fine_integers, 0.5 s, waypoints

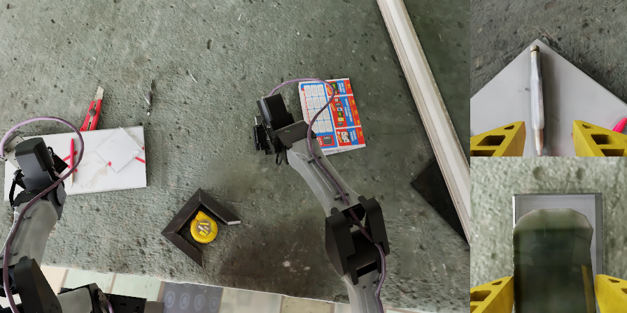R 482 -56 46, 41 9 -91, 25 -97 2, 58. L 317 515 101, 45 61 -65, 82 -56 4, 34. Camera 59 -7 1053, 33 4 -94, 13 -99 0
48196,-5555,4554,-30080,-3904,-6731,5753,31696,51524,10081,-22569,-12205,-10785,3437

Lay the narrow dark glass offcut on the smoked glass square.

49403,-5557,4345,-30069,-3823,-6901,4424,31697,51524,10082,-22535,-12212,-10805,3574
